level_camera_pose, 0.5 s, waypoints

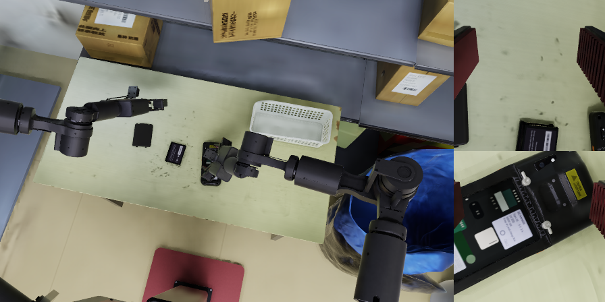R -51 1178 348, -28 89 36, 48 -20 86, 74. L -224 1057 490, 29 84 46, 96 -26 -12, 61. Camera 1238, 0 95 30, 100 0 0
R487794337472589536548480586074 L444764372529584546596474488061

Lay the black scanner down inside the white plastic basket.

R487797347486599501506500600073 L444764372529584546596474488062
